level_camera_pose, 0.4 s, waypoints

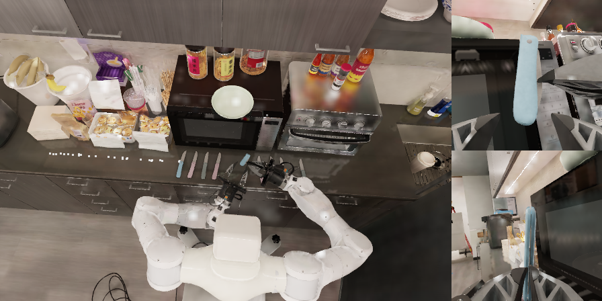R 132 1050 537, -90 -17 41, 39 15 91, 1. L 97 1082 536, 44 -44 79, 90 19 -40, 43. Camera 1216, 2 87 50, 100 -2 0
R533763384410483541539515591001 L524770384544456579590519460043

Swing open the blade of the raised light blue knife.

R534762384409488540538515591000 L524770385550457576587530460044
